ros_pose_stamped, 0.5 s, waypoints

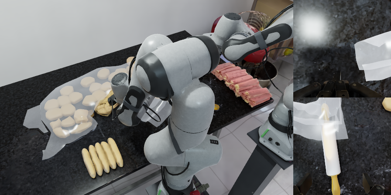R 387 -107 230, 19 11 -98, 61 -79 3, 88. L 386 294 85, 10 -22 -97, 19 -95 23, 0. Camera -327 629 1057, 61 -34 -72, -49 -87 0
right_pose: {position: {x: 0.3872, y: -0.1072, z: 0.2304}, orientation: {x: -0.941, y: -0.320, z: -0.107, w: 0.022}}
right_gripper: {position: 0.0884}
left_pose: {position: {x: 0.3861, y: 0.2944, z: 0.0852}, orientation: {x: 0.988, y: 0.102, z: 0.038, w: 0.113}}
left_gripper: {position: 0.0000}

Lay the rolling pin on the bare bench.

right_pose: {position: {x: 0.3986, y: -0.0682, z: 0.2092}, orientation: {x: -0.926, y: -0.366, z: -0.087, w: 0.032}}
left_pose: {position: {x: 0.3858, y: 0.2946, z: 0.0847}, orientation: {x: 0.987, y: 0.103, z: 0.039, w: 0.113}}
left_gripper: {position: 0.0002}
